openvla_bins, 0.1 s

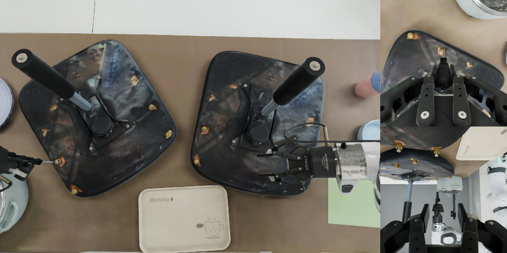R 187 101 631, -91 12 39, 6 99 -16, 45. L -430 92 635, -3 16 99, -86 -50 5, 26. Camera 874, 1 -15 -99

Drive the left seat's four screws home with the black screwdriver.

128 128 128 128 128 128 132 128 128 128 128 128 128 0
